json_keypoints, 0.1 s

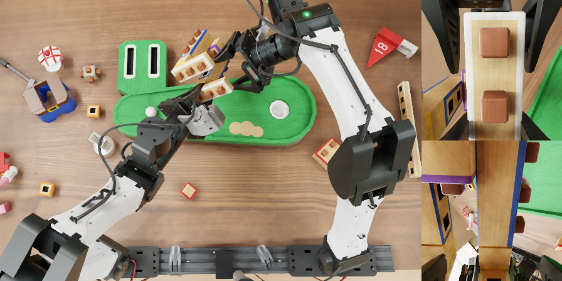R 390 -5 207, -5 75 -66, -48 -60 -64, 71. L 350 41 194, 83 -54 -16, -50 -58 -64, 31. Camera 32 22 907, 28 1 -96, -1 -100 -1
{"right": {"points": [396.1, -95.0, 286.5, 411.5, 22.0, 236.4, 368.1, -32.1, 178.3]}, "left": {"points": [250.7, 104.9, 213.7, 337.2, 25.7, 177.4, 363.0, 55.5, 210.4]}}

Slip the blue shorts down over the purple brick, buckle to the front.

{"right": {"points": [396.2, -95.1, 286.5, 411.7, 22.1, 236.5, 368.0, -32.4, 178.0]}, "left": {"points": [250.5, 105.2, 217.3, 340.2, 29.3, 186.3, 359.5, 51.8, 211.2]}}
